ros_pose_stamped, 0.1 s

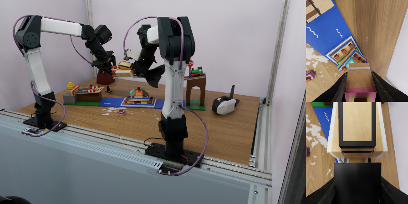R 310 -17 200, 48 50 -72, 86 -9 50, 39. L 343 159 176, 47 -26 -84, 86 -9 51, 31. Camera -722 -550 503, 85 38 -37, 41 -91 0
right_pose: {position: {x: 0.3104, y: -0.0172, z: 0.2001}, orientation: {x: 0.636, y: 0.675, z: 0.373, w: 0.001}}
right_gripper: {position: 0.0393}
left_pose: {position: {x: 0.3432, y: 0.1595, z: 0.1759}, orientation: {x: 0.732, y: 0.622, z: 0.100, w: 0.261}}
left_gripper: {position: 0.0312}

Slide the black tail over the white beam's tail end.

right_pose: {position: {x: 0.3137, y: -0.0043, z: 0.1997}, orientation: {x: 0.632, y: 0.676, z: 0.380, w: -0.004}}
right_gripper: {position: 0.0258}
left_pose: {position: {x: 0.3427, y: 0.1555, z: 0.1779}, orientation: {x: 0.735, y: 0.618, z: 0.092, w: 0.265}}
left_gripper: {position: 0.0182}
